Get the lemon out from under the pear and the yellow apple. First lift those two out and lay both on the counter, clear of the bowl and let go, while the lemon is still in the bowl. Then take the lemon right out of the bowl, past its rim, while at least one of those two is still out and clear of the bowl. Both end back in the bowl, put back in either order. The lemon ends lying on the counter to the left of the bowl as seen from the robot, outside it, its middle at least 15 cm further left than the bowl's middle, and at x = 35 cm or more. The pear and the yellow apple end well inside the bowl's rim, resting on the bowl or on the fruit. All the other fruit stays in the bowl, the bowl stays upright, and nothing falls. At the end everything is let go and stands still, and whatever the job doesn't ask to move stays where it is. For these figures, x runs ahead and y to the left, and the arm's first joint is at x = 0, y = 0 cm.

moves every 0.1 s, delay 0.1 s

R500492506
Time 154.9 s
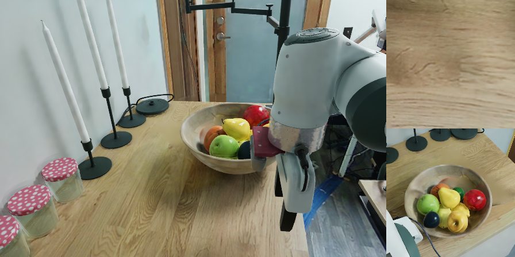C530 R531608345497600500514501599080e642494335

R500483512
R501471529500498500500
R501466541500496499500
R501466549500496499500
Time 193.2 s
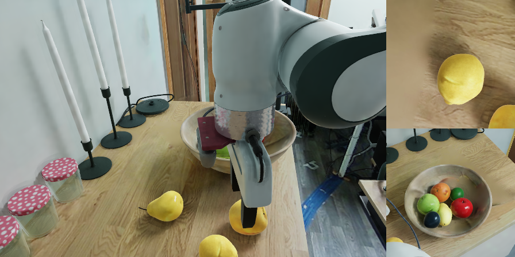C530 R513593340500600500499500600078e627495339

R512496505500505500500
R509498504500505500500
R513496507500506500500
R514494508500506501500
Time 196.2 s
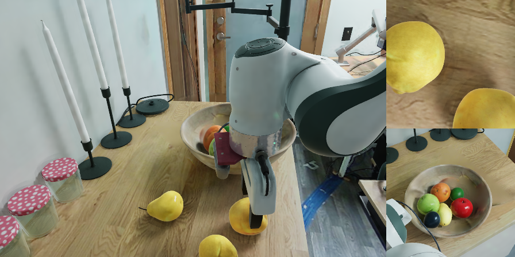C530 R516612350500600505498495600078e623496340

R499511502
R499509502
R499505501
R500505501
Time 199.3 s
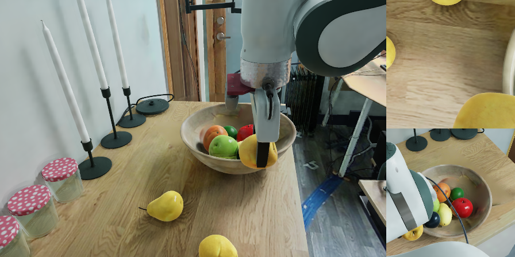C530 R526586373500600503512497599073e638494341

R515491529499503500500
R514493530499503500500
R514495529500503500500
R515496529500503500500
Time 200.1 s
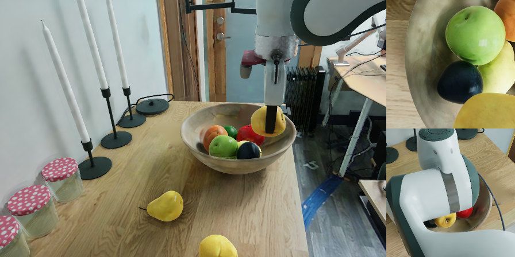C530 R536585397500600501522499598073e639494343

R511514526
R509518522500502500500
R504513512
R501510505
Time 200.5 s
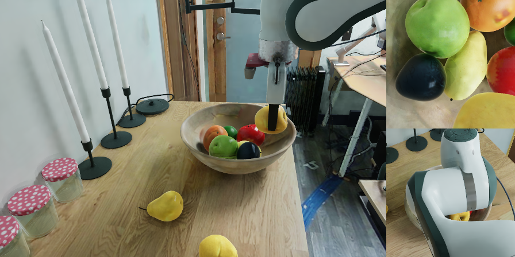C530 R540591407500600500525499597073e637494345

R500509500
R501514499
R500516500
R500513500
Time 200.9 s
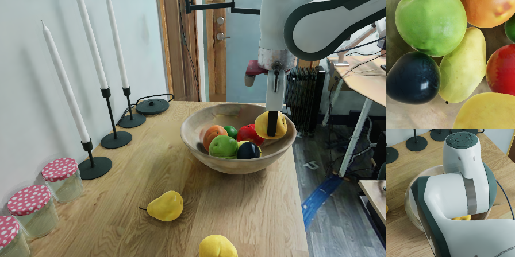C530 R540596406500600501525499597073e636494345

R500510500
R500508500
R500504500
R500504500
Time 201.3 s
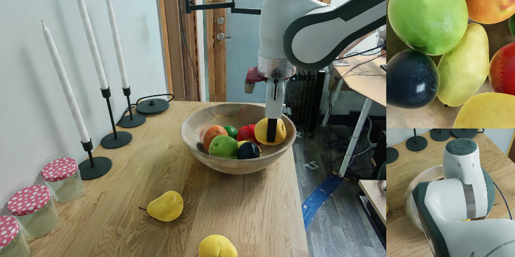C530 R540599407500600501525499597073e634494346

R500505500
R500508500
R500508500
R500504500499500501514
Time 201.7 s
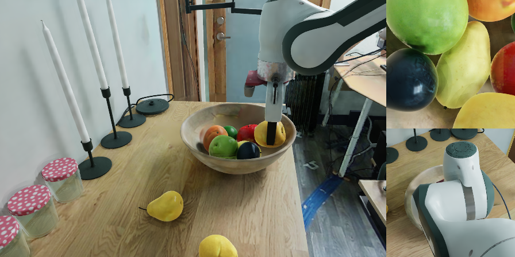C530 R540602406500600501525499597073e634495346

R500501500499500501507
R501499500500500500505
hold
hold
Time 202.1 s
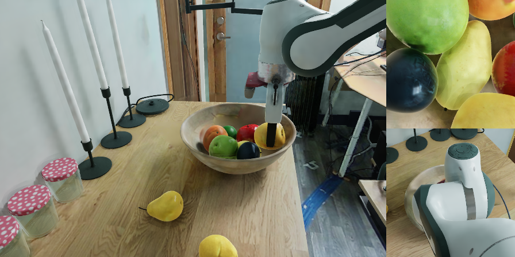C530 R540602407500600500525500597079e633495346

hold
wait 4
R500490500
R500480500
R496469497
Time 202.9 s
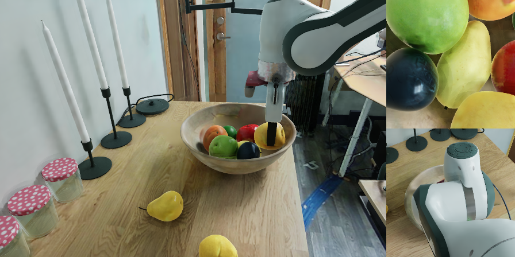C530 R540599407500600501525500597079e634494346

R491466494
R481478487
R474489483
R470500480
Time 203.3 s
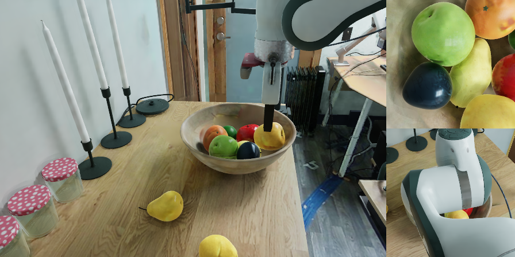C530 R532589401500600501525499597079e634494345

R469500482
R470498482
R471498482
R470500482
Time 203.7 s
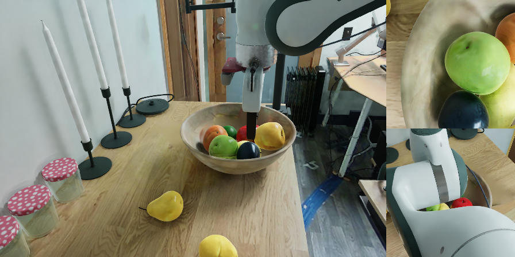C530 R522588394500600501525499597079e628495345

R470501482
R470501481
R471501481
R470501481
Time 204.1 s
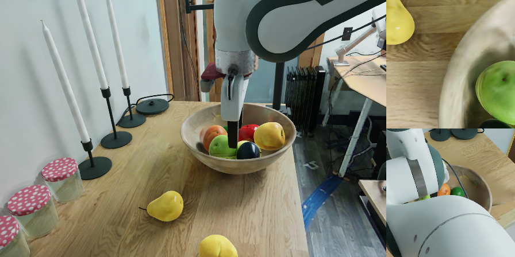C530 R511588386500600501525499597079e621497346

R470501481
R470501481
R471502482
R470502482
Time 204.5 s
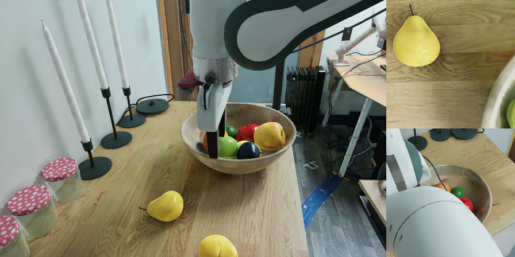C530 R499589378500600501525499597079e613499347

R471502482
R482501488
R489501493
R491501495
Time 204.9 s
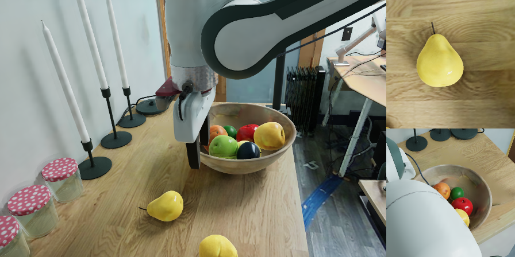C530 R492589372500600501525499597079e606502347

R486501492
R485502491
R487502493
R490501494
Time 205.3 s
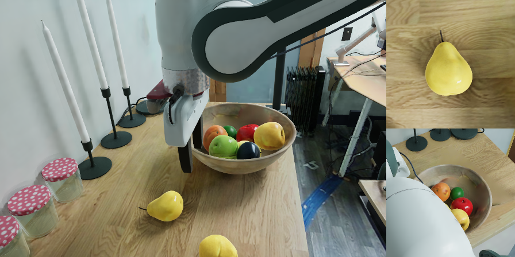C530 R487590369500600500525500597079e603503347

R492501495
R495501497
R495501498
R493501497
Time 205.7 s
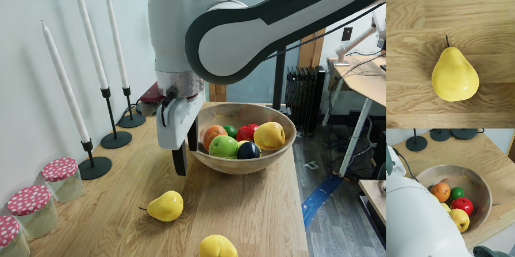C530 R484590367500600500525500597079e601504347

R492501495
R492502495
R495501497
R497501500
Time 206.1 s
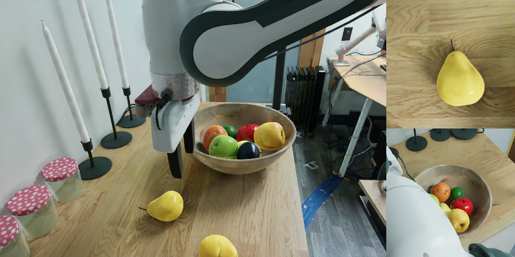C530 R482590366500600500525500597079e599505347

R499501500
hold
hold
hold
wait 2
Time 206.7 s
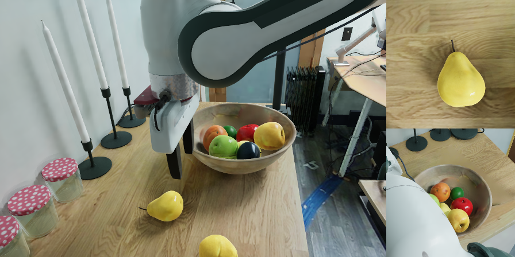C530 R482590366500600500525500597079e598506347

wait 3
R495505499
R490510497
R482517495
R479519494
R481521495
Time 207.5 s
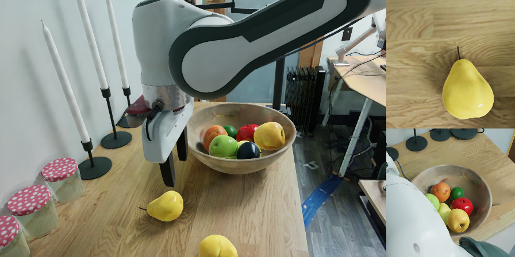C530 R476596364500600500525500597079e593509347

R484522496
R490524498
R493526498
R497516499
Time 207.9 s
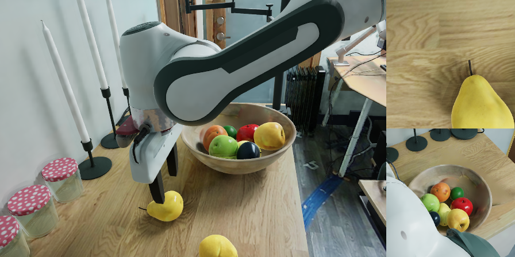C530 R472607363500600500525500597079e588513347

R499511500
R501508500
R501513500
R500516500
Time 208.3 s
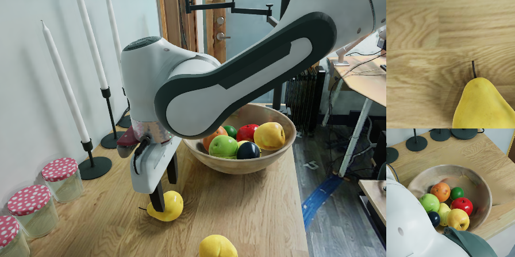C530 R471611362500600500525500597079e586515347

R500514501
R500510501
R500508501
R500504500
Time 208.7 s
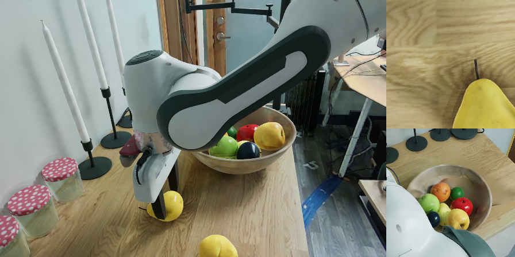C530 R471616362500600500525500597079e585516348

R501505500
R501506500
R500508500
R500508500
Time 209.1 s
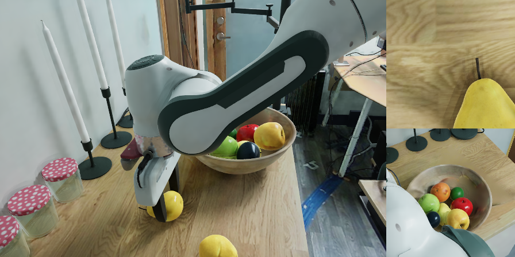C530 R471619362500600500525500597079e584516348

R500504500500500500495
R500501500500500500495
R500499500500500501490
R500499500500500500490
